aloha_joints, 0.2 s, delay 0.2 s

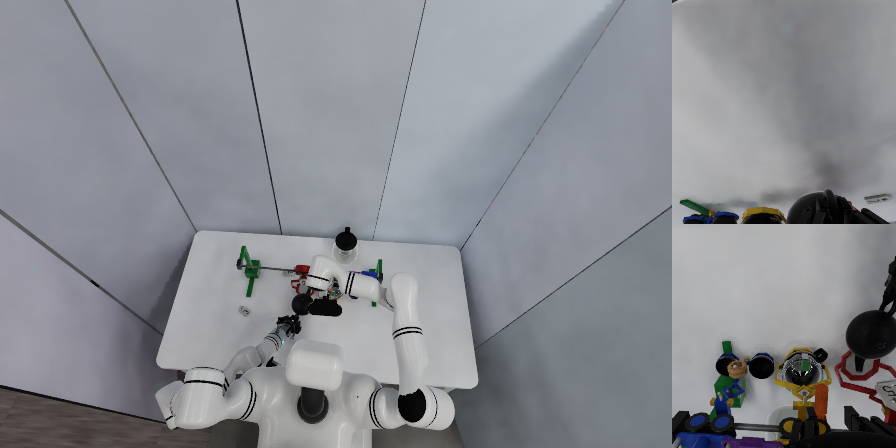R joints 91 100 -133 -71 63 89 -100, 403 -11 238, 34 -6 -94, 2 100 -6, 30. L joints 4 -106 143 107 17 -46 135, 323 108 80, 66 -25 -71, 36 93 1, 8. Camera -103 -35 1409, 54 1 -84, 6 -100 3
[0.072, -1.845, 2.492, 1.868, 0.293, -0.799, 2.353, 0.14, 1.596, 1.741, -2.322, -1.240, 1.104, 1.562, -1.748, 0.51]

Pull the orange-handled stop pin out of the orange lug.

[-0.035, -1.850, 2.440, 1.802, 0.210, -0.799, 2.357, 0.00, 1.596, 1.741, -2.322, -1.240, 1.104, 1.562, -1.748, 0.51]
